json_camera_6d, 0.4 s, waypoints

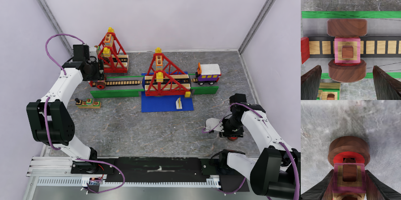R 399 162 811, 5 50 86, 2 -87 50, 31. L -278 -121 882, 2 -16 99, 100 -3 -3, 55. Camera 850, -3 -49 -87
{"right": {"position": [0.399, 0.162, 0.811], "rotation": [-0.998, 0.006, 0.057, 0.024, -0.865, 0.501], "gripper": 0.031}, "left": {"position": [-0.278, -0.121, 0.882], "rotation": [-0.036, -0.987, -0.155, 0.999, -0.032, -0.030], "gripper": 0.055}}

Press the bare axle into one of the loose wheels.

{"right": {"position": [0.401, 0.163, 0.814], "rotation": [-0.998, 0.004, 0.059, 0.025, -0.871, 0.491], "gripper": 0.017}, "left": {"position": [-0.278, -0.120, 0.882], "rotation": [-0.037, -0.987, -0.156, 0.999, -0.032, -0.030], "gripper": 0.055}}
